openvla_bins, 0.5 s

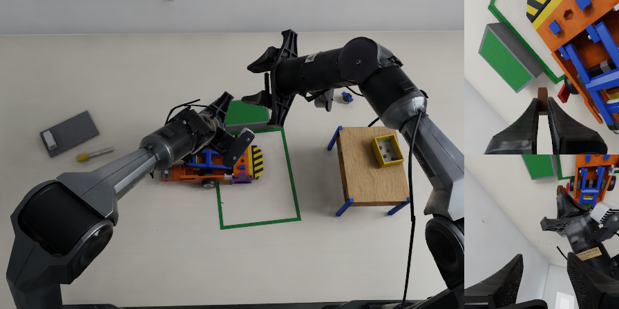R 38 -125 701, -67 0 75, -17 97 -15, 54. L -42 -60 863, 12 -10 99, -57 81 15, 11. Camera 850, 0 -41 -91

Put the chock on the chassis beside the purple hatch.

128 128 128 128 128 128 137 139 156 116 130 109 195 0
